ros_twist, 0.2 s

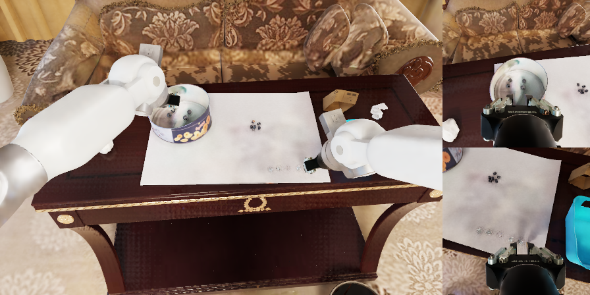R 646 -213 20, 48 5 -88, 24 -97 7, 21. L 787 160 138, 62 -10 -78, -19 -98 -2, 25. Camera 86 58 765, 66 -3 -75, -5 -100 0

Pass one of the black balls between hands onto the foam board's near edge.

right_twist: {linear: {x: -0.011, y: -0.003, z: 0.064}, angular: {x: 0.00, y: 0.00, z: 0.00}}
right_gripper: {position: 0.021}
left_twist: {linear: {x: 0.126, y: 0.017, z: -0.034}, angular: {x: 0.32, y: -0.26, z: -0.04}}
left_gripper: {position: 0.025}
